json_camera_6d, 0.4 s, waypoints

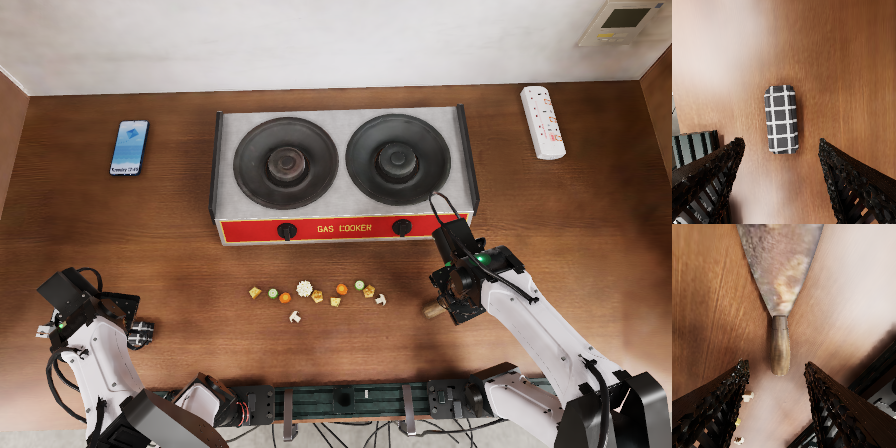R 232 148 833, 8 32 94, 42 85 -33, 52. L -424 206 800, -36 29 89, 9 -93 34, 79. Camera 899, -1 -36 -93
{"right": {"position": [0.232, 0.148, 0.833], "rotation": [0.906, -0.417, 0.070, 0.416, 0.849, -0.326], "gripper": 0.052}, "left": {"position": [-0.424, 0.206, 0.800], "rotation": [-0.928, -0.208, -0.311, 0.094, -0.934, 0.343], "gripper": 0.079}}

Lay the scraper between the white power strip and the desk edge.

{"right": {"position": [0.231, 0.153, 0.834], "rotation": [0.909, -0.409, 0.079, 0.410, 0.847, -0.338], "gripper": 0.053}, "left": {"position": [-0.423, 0.213, 0.805], "rotation": [-0.934, -0.192, -0.301, 0.071, -0.926, 0.370], "gripper": 0.080}}
